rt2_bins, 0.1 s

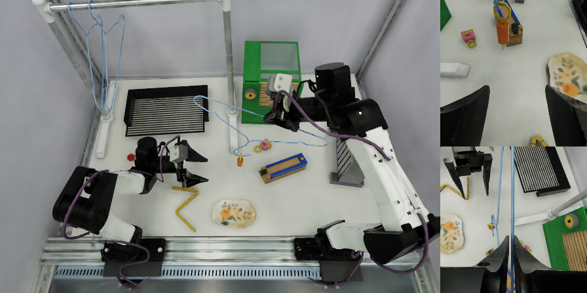R 266 -107 363, 30 85 -43, 95 -23 21, 4. L 238 77 119, 6 -99 -11, -100 -7 2, 71. Camera -174 -13 980, 50 4 -87, 0 -100 -4

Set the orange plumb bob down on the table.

0 127 131 126 128 128 131 255 128 128 128 128 128 128 51
